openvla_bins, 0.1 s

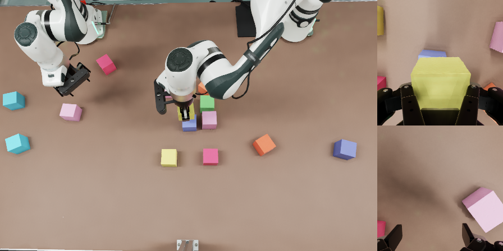R -462 -162 1042, 4 31 95, -68 71 -20, 88. L -16 -59 967, 2 32 95, -12 -94 32, 56. Camera 1027, -3 -33 -94

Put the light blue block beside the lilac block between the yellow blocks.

106 130 128 128 133 140 255 120 129 130 128 129 131 43
